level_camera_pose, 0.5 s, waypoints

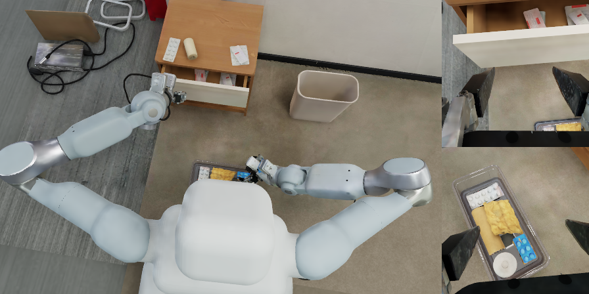R 109 1314 328, -50 80 34, 52 -4 86, 94. L -158 1074 561, 13 79 59, 98 0 -22, 64. Camera 1549, 1 95 31, 100 -1 0
R527828332450580534552496586094 L461768390513579559598500478064

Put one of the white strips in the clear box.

R527828332450580534552496585093 L452766432515576564597500477065
